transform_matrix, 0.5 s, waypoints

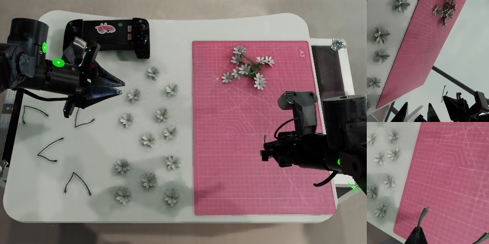R 268 -179 151, 38 49 -79, 23 -87 -43, 1. L 393 110 160, 11 -84 -53, 40 -45 80, 17. Camera 0 -4 845, 42 -2 -91, -2 -100 1
right matrix: 0.896 0.232 0.379 0.268 0.020 -0.873 0.487 -0.179 0.444 -0.429 -0.786 0.151; gripper: 0.001
left matrix: 0.911 0.396 0.113 0.393 0.301 -0.453 -0.839 0.110 -0.281 0.799 -0.532 0.160; gripper: 0.017

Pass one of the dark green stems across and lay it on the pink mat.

right matrix: 0.903 0.221 0.368 0.221 0.201 -0.975 0.093 -0.241 0.379 -0.010 -0.925 0.048; gripper: 0.000
left matrix: 0.988 -0.031 0.149 0.400 0.042 -0.887 -0.460 0.173 0.147 0.460 -0.876 0.113; gripper: 0.018
